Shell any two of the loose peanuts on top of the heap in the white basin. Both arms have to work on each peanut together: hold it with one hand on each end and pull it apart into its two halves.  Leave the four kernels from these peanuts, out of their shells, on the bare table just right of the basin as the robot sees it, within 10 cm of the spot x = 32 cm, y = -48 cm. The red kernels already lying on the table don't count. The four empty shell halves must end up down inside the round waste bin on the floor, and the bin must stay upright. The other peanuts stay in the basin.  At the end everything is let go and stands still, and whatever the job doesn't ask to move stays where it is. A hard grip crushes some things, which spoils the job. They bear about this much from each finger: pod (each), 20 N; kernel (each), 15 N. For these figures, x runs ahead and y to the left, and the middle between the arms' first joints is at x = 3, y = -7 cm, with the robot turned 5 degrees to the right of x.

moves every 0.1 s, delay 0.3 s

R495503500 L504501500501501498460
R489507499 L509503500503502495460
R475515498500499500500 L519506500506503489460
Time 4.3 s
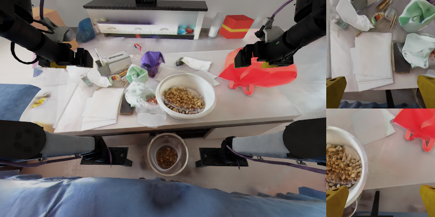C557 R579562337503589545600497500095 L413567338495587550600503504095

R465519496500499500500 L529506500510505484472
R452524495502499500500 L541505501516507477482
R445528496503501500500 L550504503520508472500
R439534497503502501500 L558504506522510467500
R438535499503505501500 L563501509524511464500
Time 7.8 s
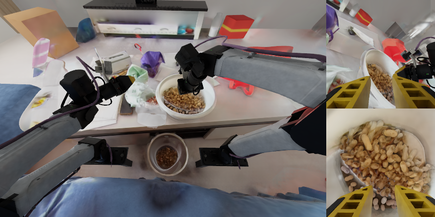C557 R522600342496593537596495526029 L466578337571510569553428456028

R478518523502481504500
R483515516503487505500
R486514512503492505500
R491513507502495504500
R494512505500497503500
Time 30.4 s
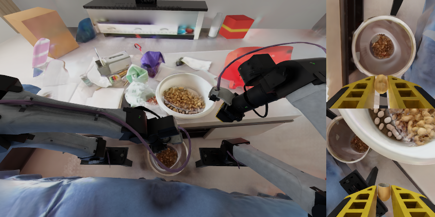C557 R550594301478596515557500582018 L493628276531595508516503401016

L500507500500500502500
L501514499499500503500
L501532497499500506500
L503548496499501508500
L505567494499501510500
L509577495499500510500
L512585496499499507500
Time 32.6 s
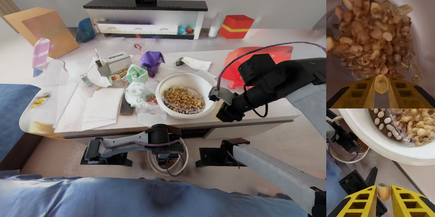C557 R550594302478596516557499582018 L493721273510599504512503401016

L493509501
L493508501
L492508501
L492508501
L493507500
L496504500
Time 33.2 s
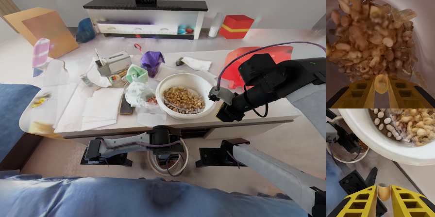C557 R550594302478596516557499582018 L494724273511599504512503401016

hold
hold
hold
hold
hold
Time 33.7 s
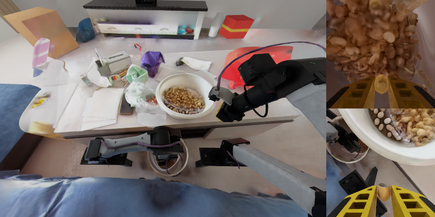C557 R550594302478596516557499582018 L492725272510599504514503401016

L499500500500500500512
L499500500500500500512
L499500500500500500508
hold
hold
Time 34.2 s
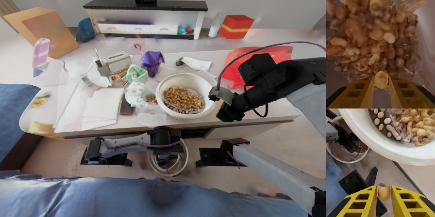C557 R550594302478596516557499582018 L493725272510599504514503401023

hold
L499499500
L499498500
L500490500
L501482500
L505464501
L512448501
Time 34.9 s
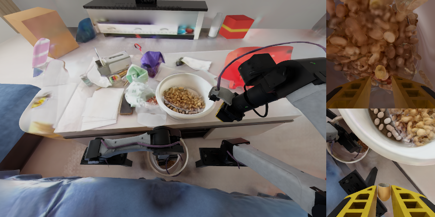C557 R550594302478596516557499582018 L492725272510599504514503401027

L517428502501500496500
L516418501501500496500
L512408501
L507404501
L501401501
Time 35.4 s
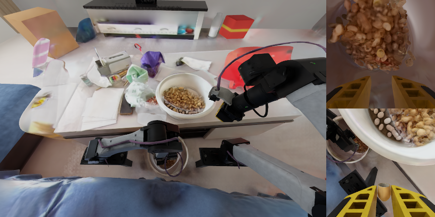C557 R550594302478596516557499582018 L490710272509600504514503401027

L494401500500500504500
L485404501500498505500
L476406503500497505500
R500501499 L470410508500492501500
R499501499 L468410513500489497500
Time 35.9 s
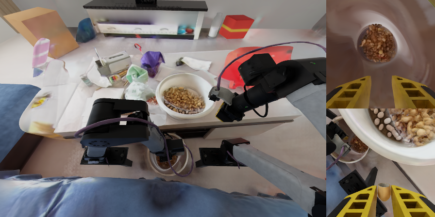C557 R550594302478596516557499582018 L498670273518598505514502401027

R493502496500499499500 L463413521501483490500
R487504492499497499500 L458416525502479486500
R473508484499493497500 L455423530502476481500
R465512479499493495500 L453431534501474478500
R452519471498491493500 L456442541500473475500
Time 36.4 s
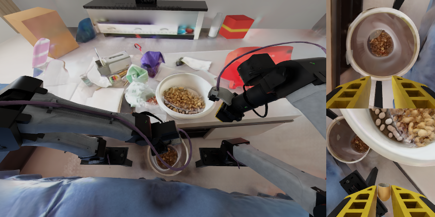C557 R549594301478596515555500584018 L491632277529595508526500404027

R444522469498493491500 L461447543499474472500
R440530472499495491500 L469455546499475467500
R439536477500498492500 L477459548500478463500
R446549485502500494500 L485460551502481458500
R452558489503500497500 L492453555506483454500
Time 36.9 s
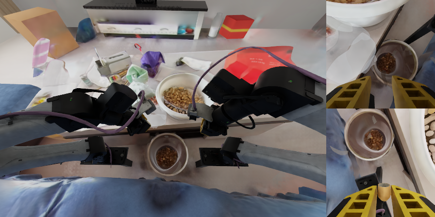C557 R529597286480598505527501596018 L477605296554579529561486422027

R463572494504500499500 L496448556509485452500
R469583498504499501500 L498441555512485451500
R475591501504499502500 L499440549514488457500
R475593503504498504500 L498442543514489462500
R473593504504498507500 L499446533514492471500
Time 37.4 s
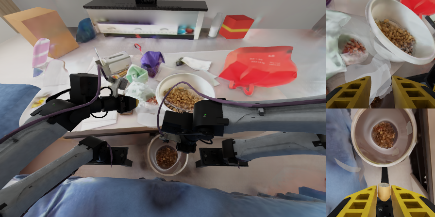C557 R512621276495600499518502598018 L467596320568550554573451453027

R472592504505498509500 L498451524514493477500
R473591505505499510500 L499459513513496485500
R475590505505499511500 L499466506512498491500
R477588506505500512500 L499473503511499495500
R478586506505500512500 L498478501509499497500
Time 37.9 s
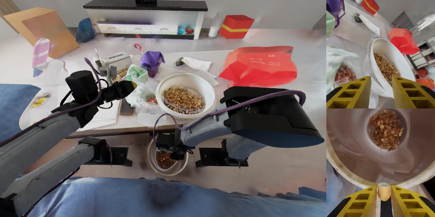C557 R510660275504600497516502599018 L467585335571522566557427463027

R475580507505500513500 L498481501509499498500
R476575507505500512500 L498483500508500498500
R482564506505500510500 L498485500507500499500
R489557504504500507500 L499490500505500499500
R496543504504500505500 L501494499503500500500
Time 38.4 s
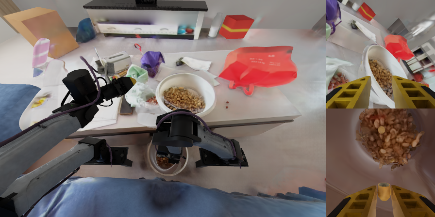C557 R508698275501600498516502599018 L467581337571515568554426460027

R502534502504500502500 L501497499
R507522502503500500500
R508516502503500499500
R510509502503500499500
R513506501503500498500
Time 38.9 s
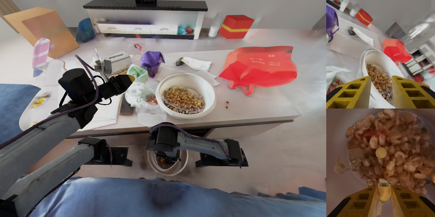C557 R502718276493600499516502599018 L467577337571511569553427456028

R514504501503500497500
R515504501503500497500
R515504501503500497500
R515504501503500497500
R515503501502500497500
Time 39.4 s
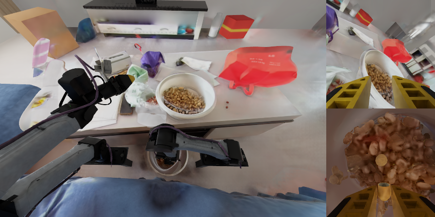C557 R501720276491600499516502599018 L467577337571511569553428456028

R512502501502500497500
R506500501
hold
hold
hold
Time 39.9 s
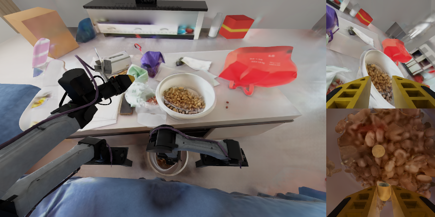C557 R504721276494600502515499599018 L467577337571511569553427457028

hold
R500500499499500500508
R500500499499500500508
R500500499499500500505
hold
hold
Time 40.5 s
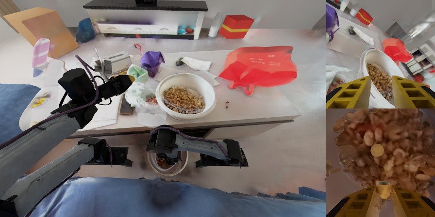C557 R505721276494600502515499599023 L467578337571511569554428457028

hold
R500498500
R500497500
R500489500
R498481500
R494462501
R486446502500500504500
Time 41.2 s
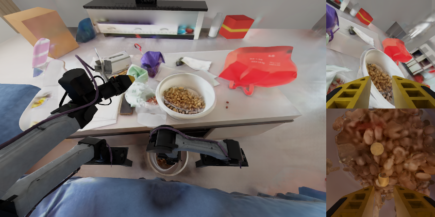C557 R505721276495600502515499599025 L467578337571511569554428457028

R482428503501500505500
R484418502500500504500
R489408502
R495404501
R500401500
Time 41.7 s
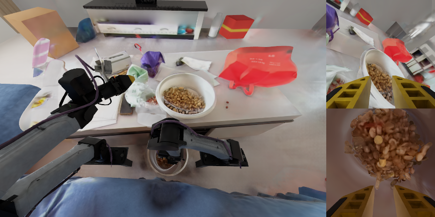C557 R506703276494600502515499599025 L467578337571511569554428457028

R508402499499500495500
R514403499499500493500
R520404499499501491500
R524406504499503491500
R525406509499505492500
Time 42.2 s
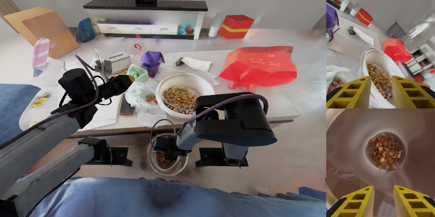C557 R500662277486599504516499599025 L466578337571511569554428457028

R529408516499508493500
R531409522499511495500
R534418530500514497500
R535426536501516499500
R537443544502518500500
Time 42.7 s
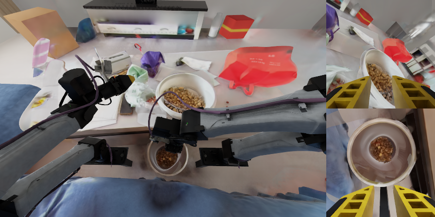C557 R501623281485599505522499598025 L466578337571511569554428457028

R535454549502519502500
R535472556504520504500
R532483561506521506500
R529491566508522508500
R524494572510522510500
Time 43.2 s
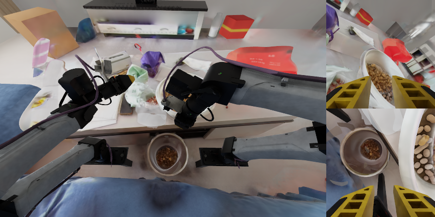C557 R513599300486598511549498587025 L466578337571511569554428457028

R520499574511521510500
R518502575511521510500
R514506567511518509500
R512508560511515508500
R507514546510511507500
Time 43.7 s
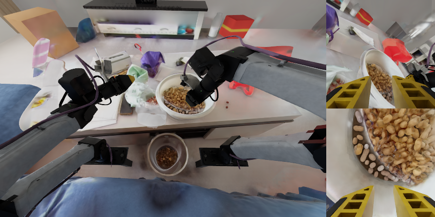C557 R529600326487597521578497563025 L466578337571511569554428457028

R505520536509508506500
R501521524508505505500
R499518519507502505500
R497510516507501505500
R497504515507501504500
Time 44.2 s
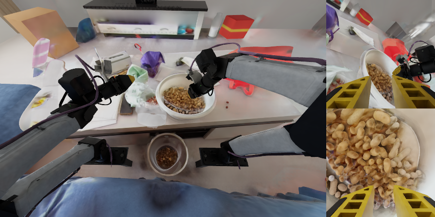C557 R536610342488595528588497547025 L466578337571511569554428457028

R497498514507500503500
R497495512506500503500
R497494510505500503500
R498495509504500502500
R498495507503500502500
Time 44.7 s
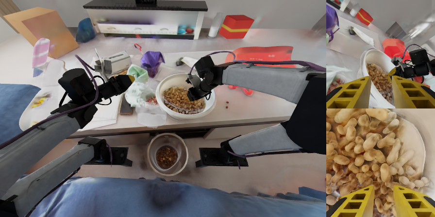C557 R536616343486594531589498546025 L466577337571511569554428457028

R499495507503500502500
R499495507503500502500
R499496505
R499497503
R499497502
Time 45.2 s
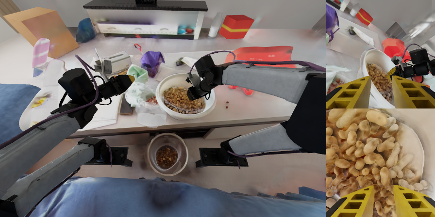C557 R535615345485593532589498546025 L467578337571511569554428457028

R499498501
R500498501
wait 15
R500502499
R500504499500499500500
R500510500500497500500
R501515500500496500500
R501519499499495500500
R501524496498495499500
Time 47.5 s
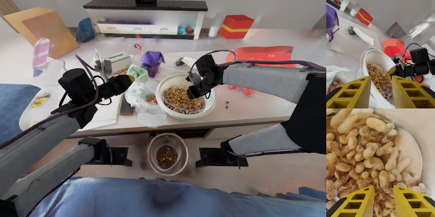C557 R535615346484593534589498546025 L467578337571511569554428457028

R500522495498496499500
R500518495498497499500
R500514496
R500512497
R500513495
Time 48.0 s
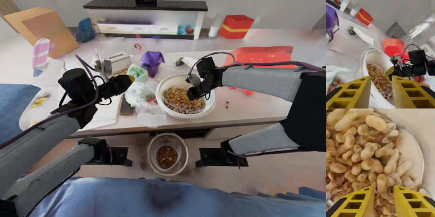C557 R535617347482592535587498550025 L467578337571511569554428457028

R501513495497500500500
R501511495497500500500
R500506497
R500502499
hold
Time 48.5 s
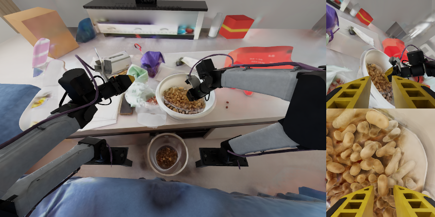C557 R535620346482592534586498551025 L467578337571511569554428457028

hold
hold
hold
hold
R500500500500500500495
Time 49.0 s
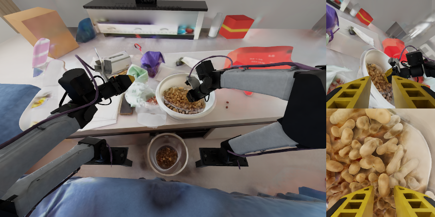C557 R535621346482593533586498551025 L467578337571511569554428457028

R500500500500500500495
R500500500500500500493
R500500500500500500493
R500500500500500500494
hold
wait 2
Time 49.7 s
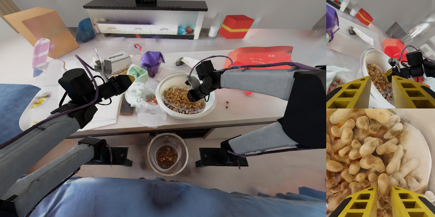C557 R535621346482593533586498551016 L467578337571511569554428457028

R500495500 L506501500498502499500
R499490500500498500500 L512501501496504498500
R498477500500496500500 L527502501492508495500
R497465500500494500500 L538502502488511493500
R500450501501490500500 L554504502482515490500
R505442499502486500500 L564503503479517488500
R519443494501480500500 L573501504476519486500
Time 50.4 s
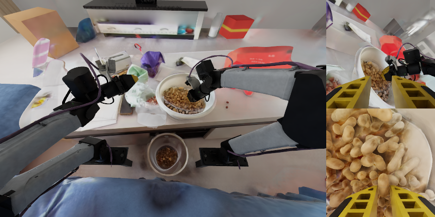C557 R535619346482593532585499553016 L472578336576513564549425457028

R529448488499474500500 L576498504475520484500
R544459483498466499500 L578497504474521483500
R551466479497460499500 L579496501473522482500
R554474477497455500500 L577495499475521483500
R552480476496452500500 L575494498477520484500
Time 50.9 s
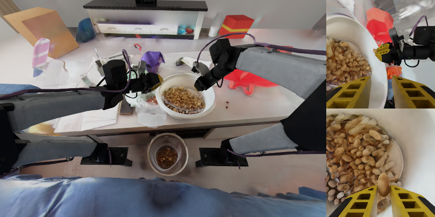C557 R543600349476592531575497566016 L501583337591520537530408474028

R541484475496454502500 L570495498481516486500
R531484475496457503500 L567496499485513489500
R517486476496466504500 L563499500489509493500
R508488478496473504500 L560501502493505496500
R498491480496482504500 L557505504495502498500
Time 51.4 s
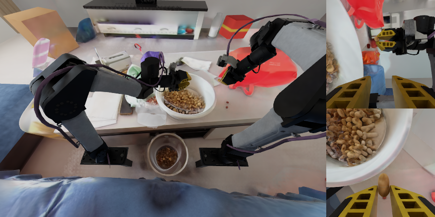C557 R570591348469593520542495591016 L533583339599509509510401497028

R494493484496489504500 L554510507496499500500
R492495488497494504500 L547516509495498503500
R493495491497497504500 L539520509495497504500
R494495492497498504500 L527521508494498505500
R494495492496499503500 L519521507495498505500
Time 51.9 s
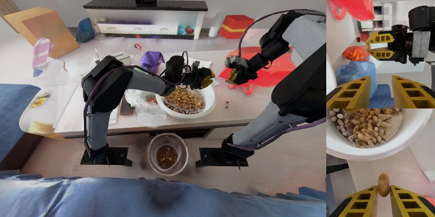C557 R574588345465593511518496598016 L556579338600501500501400499028

R495496493497500503500 L510520506495498505500
R496497495498500502500 L505519505495498505500
R497499497 L502518503496499504500
R499499498 L502518502496499504500
L502517502496500504500
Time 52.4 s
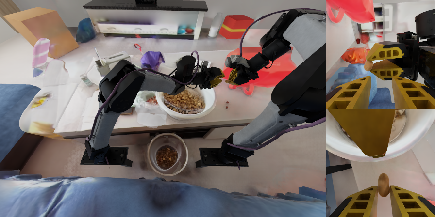C557 R573587343462592508515497599016 L568580340600501501501400500028

L502517502496500504500
L502515501497500503500
L501510500498500502500
L500504500
hold
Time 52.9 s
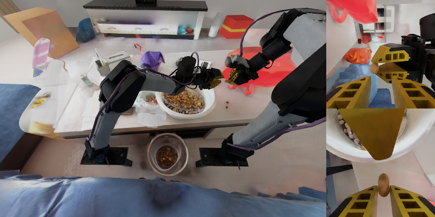C557 R573587343462592508515498599016 L568582341600503502503400502028

hold
hold
hold
hold
hold
R499500498
R499500498
hold
R499500498
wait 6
L503500499
L506500499
L512500499
L517500500
L519500501
L517502501
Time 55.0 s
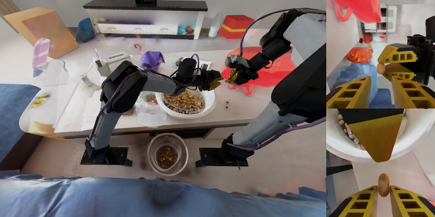C557 R573587343462592508515498599016 L569584340600505502505400504028

L512503502
L508503503
L504503504
L503502504
L503502504
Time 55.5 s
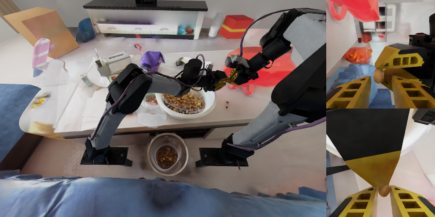C557 R573587343462592508515498599016 L575584339600504501504400503028

L503501503
L502501503
L501502502
hold
hold
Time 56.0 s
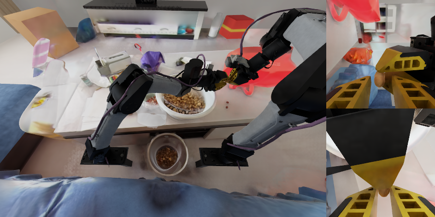C557 R573587343462592508515498599016 L575584340600504501504400503028

hold
hold
hold
hold
hold
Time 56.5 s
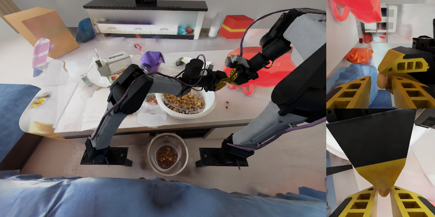C557 R573587343462592508515498599016 L576585340600505502505400504028

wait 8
L500499499500500500495
L500499499500500500495
L500499500500500500493
L499499500500500500493
L500499500500500500493
L500499500500500500493
L500499500500500500495
hold
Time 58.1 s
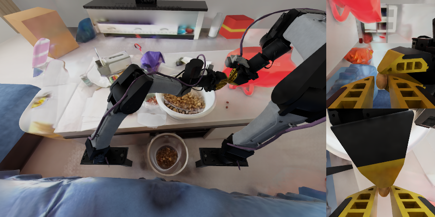C557 R573587343461592508515498599016 L576585340600505502505400504018

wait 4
R501500498 L499499500
hold
R503500498 L497499500
R504500498 L496499500
R511503499499501501500 L492499500
R517507501499502501500 L490498499
R529518509500506503500 L487497500500500499500
R539529517501509503500 L485495501499500498500
R545543528502512505500 L486485502500500495500
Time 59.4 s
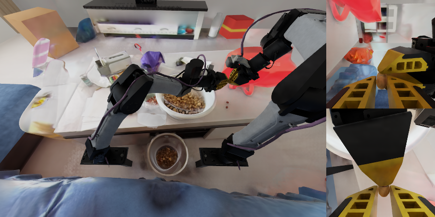C557 R574587342461592508516498599016 L576585339600505501505400504014

R549552539506513506500 L488474501501500492500
R548559546510515502500 L489469499501500491500
R547564552514516496500 L490469498501501491500
R537565548514517489500 L493471497506497493500
R532565547513518484500 L496472496510494495500
